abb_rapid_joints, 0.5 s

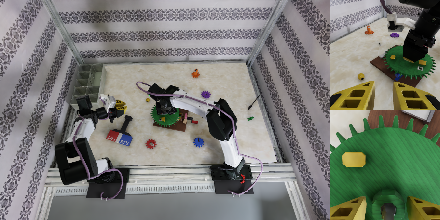R joints 50 120 98 -57 11 41, 317 16 87, 28 4 -96, 12 -99 0, 40. L joints 18 74 35 -5 74 42, 295 221 185, 46 -87 -20, -88 -47 1, 17. Camera -177 22 957, 50 0 -87, -2 -100 -1
T_ROB_R: MoveAbsJ [50.0,119.6,98.4,-56.8,11.1,41.1], vmax, fine, tool0;
T_ROB_R: g_MoveTo 40.0;
T_ROB_L: MoveAbsJ [18.1,73.6,35.1,-5.1,73.7,41.7], vmax, fine, tool0;
T_ROB_L: g_MoveTo 16.6;

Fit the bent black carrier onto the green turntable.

T_ROB_R: MoveAbsJ [51.1,117.3,102.5,-63.7,11.3,42.1], vmax, fine, tool0;
T_ROB_R: g_MoveTo 38.6;
T_ROB_L: g_MoveTo 16.7;
